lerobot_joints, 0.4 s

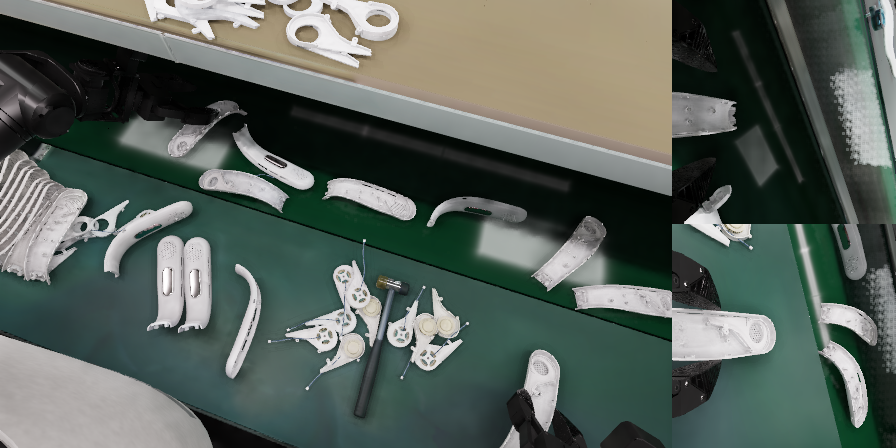R joints 40 -13 -48 -129 -30 59 21, 246 -515 63, 63 -9 -77, -23 -97 -8, 50. L joints -30 40 -29 -81 35 38 -17, 622 258 73, 66 -38 -64, -50 -87 -1, 85. Camera 146 -204 759, 38 13 -91, 33 -95 0
{"right_j1.pos": 40.1, "right_j2.pos": -13.0, "right_j3.pos": -47.6, "right_j4.pos": -129.4, "right_j5.pos": -29.6, "right_j6.pos": 58.5, "right_j7.pos": 20.7, "right_grip.pos": 54, "left_j1.pos": -29.6, "left_j2.pos": 40.3, "left_j3.pos": -29.3, "left_j4.pos": -81.3, "left_j5.pos": 35.3, "left_j6.pos": 38.1, "left_j7.pos": -16.7, "left_grip.pos": 92}

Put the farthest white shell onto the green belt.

{"right_j1.pos": 41.6, "right_j2.pos": -14.9, "right_j3.pos": -50.5, "right_j4.pos": -132.5, "right_j5.pos": -35.2, "right_j6.pos": 61.1, "right_j7.pos": 18.0, "right_grip.pos": 39, "left_j1.pos": -29.6, "left_j2.pos": 40.3, "left_j3.pos": -29.3, "left_j4.pos": -81.3, "left_j5.pos": 35.3, "left_j6.pos": 38.1, "left_j7.pos": -16.7, "left_grip.pos": 92}
